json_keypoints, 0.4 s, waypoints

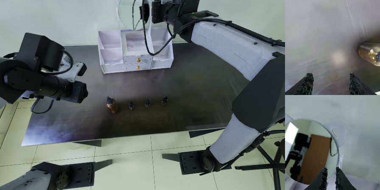R 583 -110 303, 92 29 -27, 30 -95 0, 13. L 276 198 169, 33 -10 -94, -31 -95 -1, 44. Camera 55 1 568, 44 -8 -90, -9 -99 4
{"right": {"points": [472.4, -145.5, 335.4, 577.5, -94.5, 303.4, 587.5, -126.0, 303.3]}, "left": {"points": [236.3, 210.2, 281.5, 266.5, 168.0, 168.7, 285.8, 228.5, 169.2]}}

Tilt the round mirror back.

{"right": {"points": [429.2, -204.4, 349.1, 532.2, -140.5, 328.7, 549.7, -191.2, 328.5]}, "left": {"points": [235.8, 210.6, 281.9, 266.1, 167.7, 169.4, 285.9, 228.4, 169.7]}}
